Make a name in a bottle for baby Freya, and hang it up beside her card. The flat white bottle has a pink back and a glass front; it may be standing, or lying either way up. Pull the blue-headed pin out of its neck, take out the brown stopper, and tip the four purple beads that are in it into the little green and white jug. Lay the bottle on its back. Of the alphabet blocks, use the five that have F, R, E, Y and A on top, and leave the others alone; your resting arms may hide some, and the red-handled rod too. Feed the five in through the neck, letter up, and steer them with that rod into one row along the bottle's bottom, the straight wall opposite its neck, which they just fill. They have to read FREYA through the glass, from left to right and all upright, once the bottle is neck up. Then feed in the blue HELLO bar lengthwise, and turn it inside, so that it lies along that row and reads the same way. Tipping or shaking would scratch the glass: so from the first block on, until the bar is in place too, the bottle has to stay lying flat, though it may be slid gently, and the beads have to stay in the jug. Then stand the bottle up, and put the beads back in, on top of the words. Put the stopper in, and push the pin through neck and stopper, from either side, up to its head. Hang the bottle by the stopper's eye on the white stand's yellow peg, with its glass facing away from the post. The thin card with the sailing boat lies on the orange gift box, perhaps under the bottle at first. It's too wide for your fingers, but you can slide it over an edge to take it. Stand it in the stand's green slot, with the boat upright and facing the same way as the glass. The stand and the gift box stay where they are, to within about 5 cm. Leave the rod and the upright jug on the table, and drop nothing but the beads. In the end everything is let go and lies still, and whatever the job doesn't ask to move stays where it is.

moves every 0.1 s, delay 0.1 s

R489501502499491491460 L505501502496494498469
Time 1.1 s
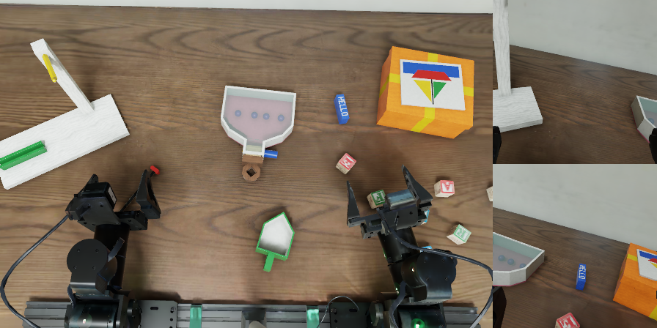C571 R562677305478502597594474522097 L448683309505517599598481499097

R477502503497481482460 L510502504492487496469
R472513509490474477460 L535511506484493499485
R470512513487470477474 L550511507481497501500
R468513516486466480485 L560514506479501504500
R467514517487463483500 L564517506477503504500
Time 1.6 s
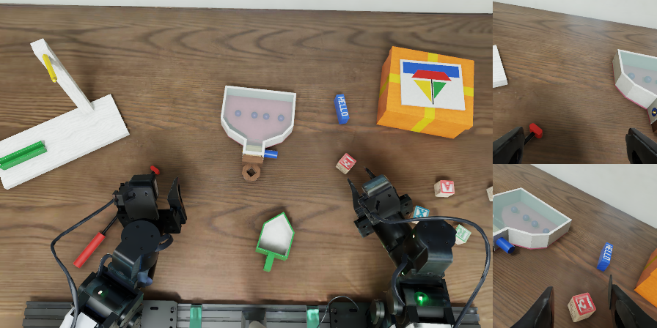C571 R555689309457533584577466553033 L470696308512547587599487493066

R465512518491459488500 L566515506478503503500
R463511519493456493500 L570515506478504502500
R462511521494456501500 L572513509480505502500
R462509524497456507500 L575510512481506502500
R463513531496461515500 L560513516485504501500
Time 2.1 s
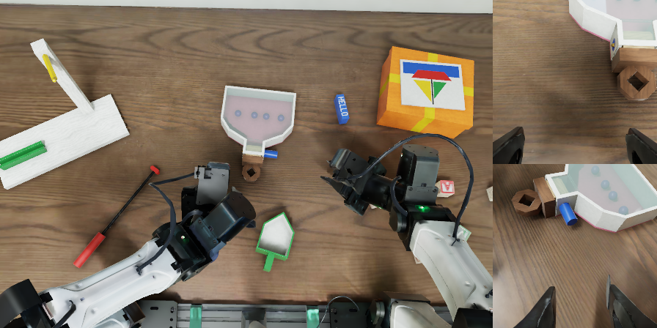C571 R544702316427555541539484591032 L495708308509577563599500486066

R464517536495467520500 L545517520490501501500
R464520535496475519500 L525514517495499499500
R464520532498482516500 L516508516499499497500
R469511518501489511500 L511498512502499496500
R476504506502493508500 L509495511502499496500
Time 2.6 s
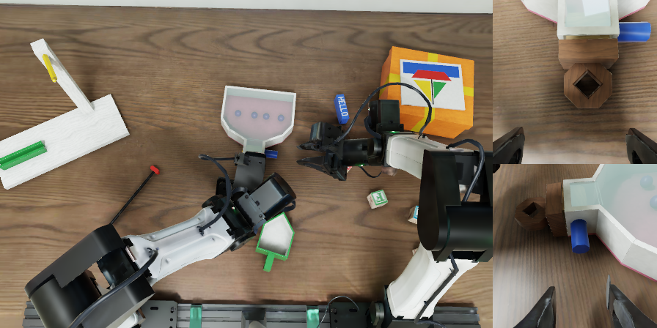C571 R533716329411545510511499599032 L506715312508583556599501484066

R485496501502496506500 L507494510502499497500
R491496500500498505500 L507494510501499498500
R494497500498499505500 L506495509
R495497500498499504500 L506495509
R495498499498499504500 L503496506
